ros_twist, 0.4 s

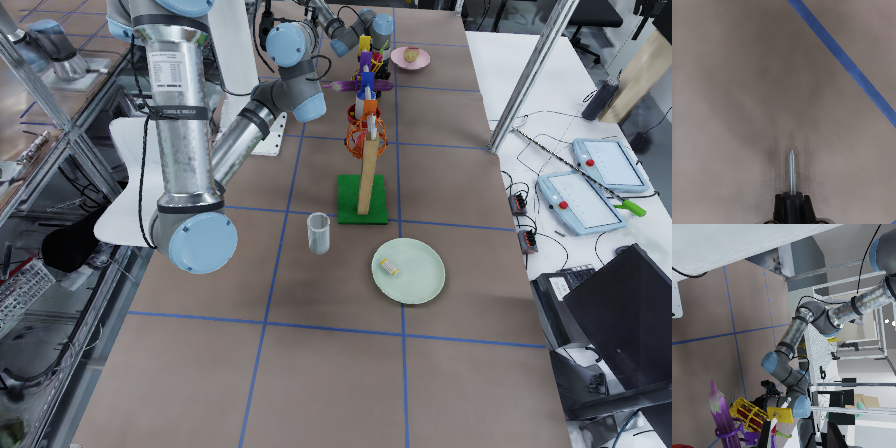R 285 -167 503, 6 92 -39, 16 38 91, 50. L 514 271 31, 4 -4 -100, 67 74 0, 18. Camera 406 -1129 996, -2 57 -82, 100 7 2

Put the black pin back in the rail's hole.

right_twist: {linear: {x: 0.000, y: 0.000, z: 0.000}, angular: {x: 0.00, y: 0.00, z: 0.00}}
right_gripper: {position: 0.050}
left_twist: {linear: {x: -0.037, y: -0.002, z: 0.270}, angular: {x: -0.39, y: -0.72, z: -0.35}}
left_gripper: {position: 0.000}
